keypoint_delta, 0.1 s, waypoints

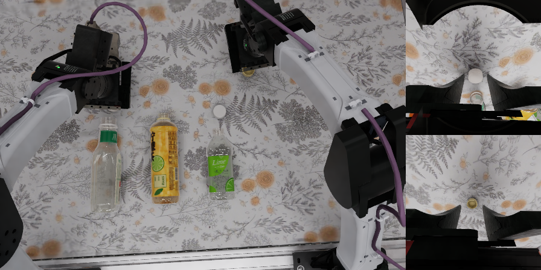R 113 736 313, -8 93 36, 98 0 22, 57. L -209 758 229, 2 94 33, 100 0 -6, 61. Camera 777, 1 98 19, 100 -1 0

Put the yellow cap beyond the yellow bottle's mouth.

R499516502506502497498502495 L490448493524477533516491535
